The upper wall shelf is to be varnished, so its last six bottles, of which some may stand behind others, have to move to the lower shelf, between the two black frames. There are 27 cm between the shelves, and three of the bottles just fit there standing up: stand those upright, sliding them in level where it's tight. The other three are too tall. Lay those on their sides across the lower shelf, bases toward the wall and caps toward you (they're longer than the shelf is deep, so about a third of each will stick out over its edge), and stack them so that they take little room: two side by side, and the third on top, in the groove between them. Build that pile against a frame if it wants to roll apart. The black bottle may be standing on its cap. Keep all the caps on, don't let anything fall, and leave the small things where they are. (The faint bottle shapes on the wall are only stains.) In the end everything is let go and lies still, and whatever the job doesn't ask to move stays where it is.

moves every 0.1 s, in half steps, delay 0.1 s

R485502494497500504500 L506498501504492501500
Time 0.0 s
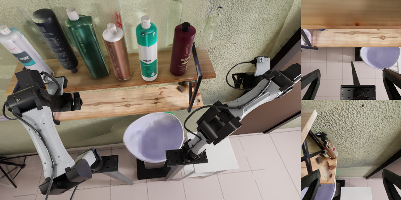C560 R598644370491555583599502510098 L406644333497588548599498510098

R470506487495500509500 L514494502506482501500
R432512467489500521500 L534482513519480505500
R398510454486500526500 L549472524531480509500
R364504440483500532500 L566460533545486509500
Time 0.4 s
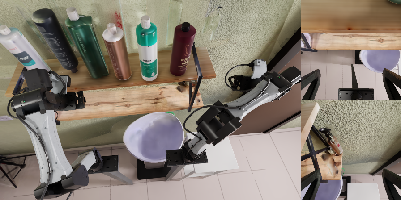C560 R592649367485560579599513510098 L412642336495584553599500510098

R344502435482502538500 L569456537551486510500
R333510440477504545500 L576450542557488509500
R330516445474506551500 L578444543563488510500
R328518449471508558500 L591446540565486512500
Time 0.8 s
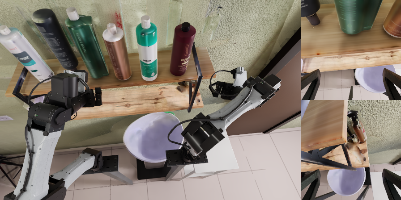C560 R566652356469564570593536508098 L431633343499563578600502500098

R326518451466510563500 L598444533567486514500
R324516450461508569500 L609444525566484518500
R322514446456506572500 L615452518561482524500
R325512440450500575500 L622462507551480524500
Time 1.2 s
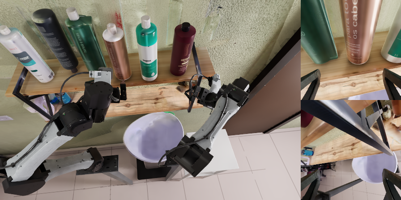C560 R536657348449564557578562500098 L457623349505530595600503494098

R328510437446494575500 L624470497543478525500
R349506444451488565500 L612474497532480515500
R369502445453484557500 L596482497522484512500
R407500459470484540500 L557484509514490502500
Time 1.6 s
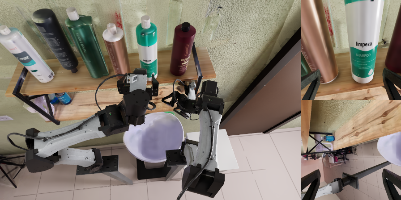C560 R509661339425555537557582493098 L484618350501506600600504499098

R438500470484484524500 L536484518509496497500
R469496481494490513500 L512478514505498495500
R484492487497496508500 L503476507505498495500
R491490493501498506500 L499476506503498494500
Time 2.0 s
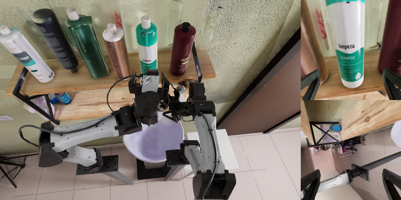C560 R500662336417549526548587489098 L491619352500502600600504500098

R493490493503498507500 L497480506
R493490493503498505500 L497482504
R493488493503498505500 L497482504
R495490495 L497486504
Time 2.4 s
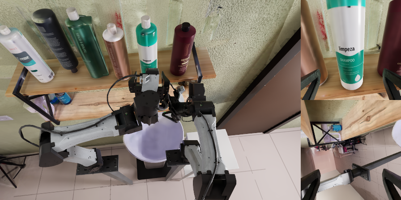C560 R499662335416548525547587489098 L491617352499501600600502501098

R498494498 L498492502
hold
hold
hold
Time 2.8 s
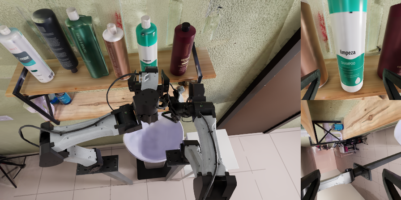C560 R498661335415547525546588490098 L491616352499501600600501501098

hold
L506500513500504500500
L514500526500510500500
L513502549500510502500
L515500561500512500500
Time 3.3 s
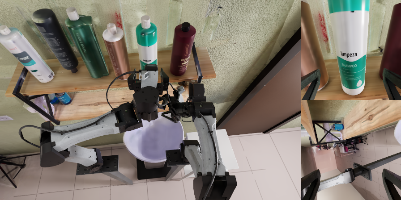C560 R498661335415547525546588490098 L490616355498501600600502502098

L514500567500510500500
L514498563500510498500
L515498559502510498500
L514496555502510498500
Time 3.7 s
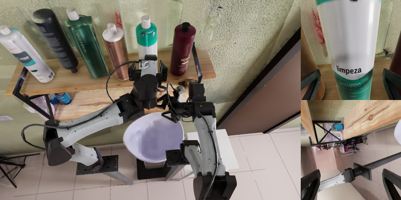C560 R498661335415547525546588490098 L489617367497502600600503503098

L509496546502506498500
L502494539503502496500
L505492523
L507492509503504496500
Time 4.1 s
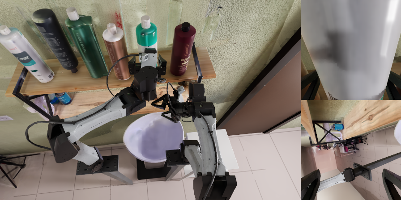C560 R498661335415547525546588490098 L488617375496502600600504504098

L510492502503506496460
L508492499503506496460
L506492499503504496460
L504492499503502496460
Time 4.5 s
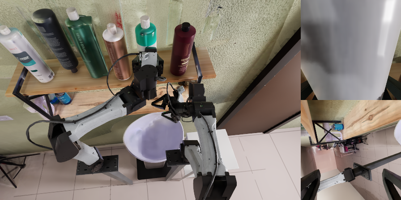C560 R498661335415547525546588490098 L489617376497502600600504503073

L502494498503502496460
L502494500503502496460
L502494498
L500494498
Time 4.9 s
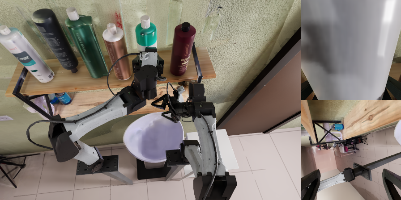C560 R498661335415547525546588490098 L489617376497502600600503503073

L500494498
L500494498
L491462493503500492490
L483430489508498487490
L482392473510500487490
L482356457512502486490
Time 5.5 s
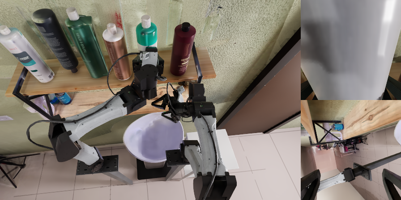C560 R498661335415547525546588490098 L490617376498503600600505502073

L481358416513520492490
L485376376516538500490
L477426338515558519490
L467460319520572525490
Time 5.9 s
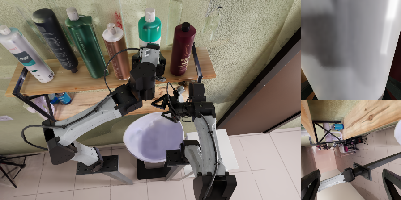C560 R498661335415547525546588490098 L492606365511502599599510489073

L462516328527578535490
L469556347532584539490
L481600378542582545490
L492620396548584544490
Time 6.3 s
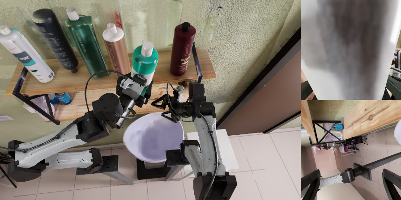C560 R498661335415547525546588490098 L485614340549499587584530454073

L496620420556576543490
L491610440563570538490
L491590452567564535490
L491584456569560535490
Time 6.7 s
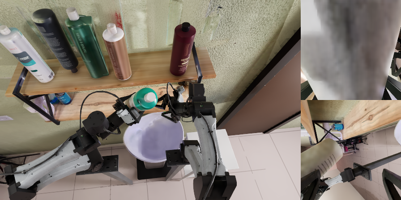C560 R498661335415547525546588490098 L481641333574499567555559440073

L493584467573558540490
L491590478574554542490
L501590506570548545490
L510592528561540548490
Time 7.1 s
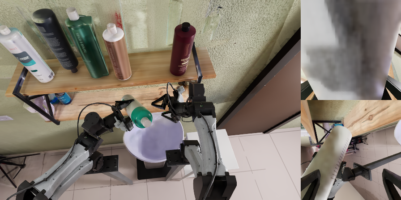C560 R498661335415547525546588490098 L476658336586497550529584455073

L521578546546532542490
L523562558536522532490
L524516556528514514490
L523478558524508504490
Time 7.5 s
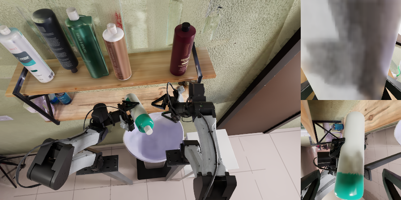C560 R498661335415547525546588490098 L478679344591513538503593463073

L516456541521504497490
L511454522517504497490
L508458511515504494490
L507458509513504494490
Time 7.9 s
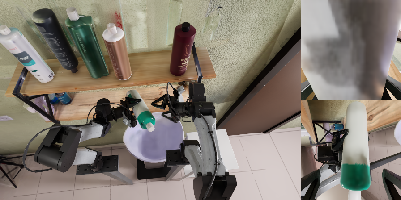C560 R498661335415547525546588490098 L479680349592513538500594467073

L507458509511504494490
L507460509511504496490
L505464507509504495490
L504476503507502497490
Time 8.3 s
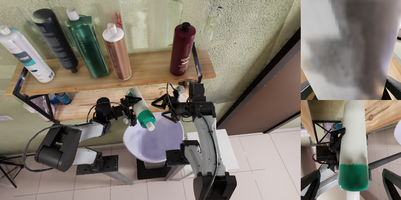C560 R498661335415547525546588490098 L480677350592511537501596470073

L500486498
L500490498
L500492500
hold
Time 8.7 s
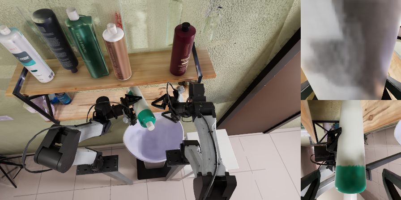C560 R498661335415547525546588490098 L480675350593509537501596473073

hold
hold
R496510499492506499500
R492518499482512497500
R480524499480514499500
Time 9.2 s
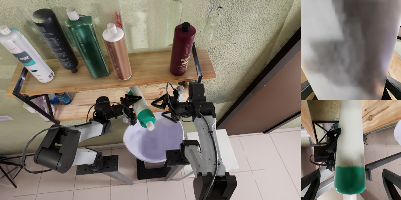C560 R498661335416547525546588490098 L480675350593509537501596473073

R472534496478516499500
R469546493478514499500
R468550495478516499500
R468550497482514497500
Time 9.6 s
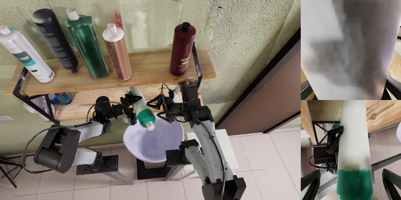C560 R492662335416547526546588489098 L480675350593509537501596473073

R468550497484514498500
R468550497486512498500
R468550497488510496500
R469542493492504497500
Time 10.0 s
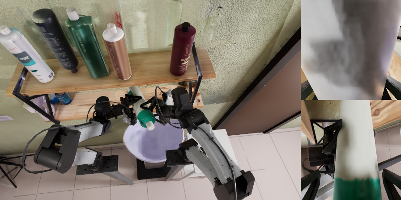C560 R485665333415547526545588488098 L480675350593509537501596472073

R468536487496498499500
R481534491
R493530495494502497500
R500528500494504497460
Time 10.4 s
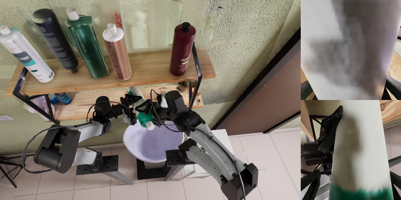C560 R480666332414546524545589491098 L480675350593509537502596472073

R500528500494504497460
R496516497496500501460 L500506498
R495512495496498501460 L501506496
R497512493496498501460 L503506496
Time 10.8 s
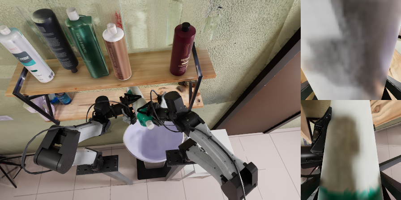C560 R481669332416547526546588489073 L480674351592509538502596473073

R497510493496498501460 L503504494
R497508493 L503504494
R497508493 L503504494
R495488493503496505490 L501518492494502501525
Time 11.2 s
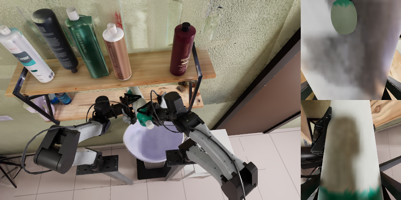C560 R480669333416547526546588489073 L480674352592509539502596473073

R493468495511492508490 L500532490488502502525
R491460495513492510490 L500538488485502504521
R490442496520490513490 L498548488481500505500
R490442496520490513490 L486540472485508504500
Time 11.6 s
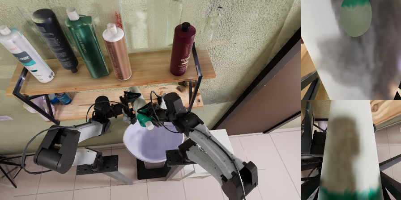C560 R480671332416548526546588486073 L480674352592508539502596474097

R490442496520490513490 L475534456489516504500
R490442496521490511490 L444528441490518502500
R494444501521494511490 L422522431492516501500
R500448512521500507490 L404518441479502493500
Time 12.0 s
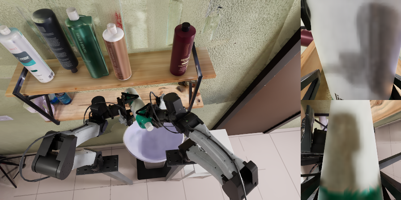C560 R479669330413546521544589488073 L475672347594508534502596473097

R503454517521504505490 L399514450466492485500
R518468529533506493490 L392498467444474469500
R528476539547506483490 L388490477422460453500
R555496549558510465490 L386474490420450441500
